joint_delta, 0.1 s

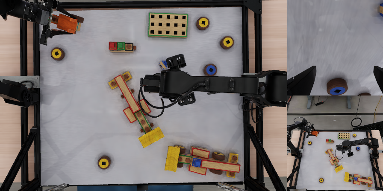R joints -5 113 82 -75 15 -18, 72 -166 63, 22 -29 -93, 95 28 14, 71. L joints 78 99 61 -49 60 104, 259 248 120, -17 -86 -49, 91 -32 26, 51. Camera 0 -11 858, 0 0 -100, -1 -100 0

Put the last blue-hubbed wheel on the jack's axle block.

R520496415442541470501 L500500500500500500459
